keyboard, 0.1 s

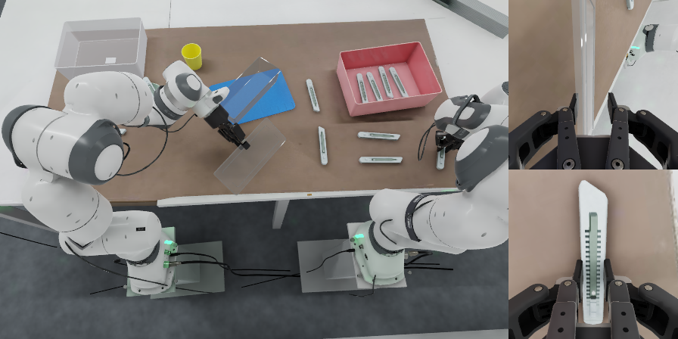R 665 1009 474, 1 100 0, 96 -1 -29, 22. L -53 959 468, 63 59 -50, 46 -81 -37, 41. Camera 1026, -2 93 37, 100 2 0

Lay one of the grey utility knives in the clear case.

R> r3 x22 L> f1
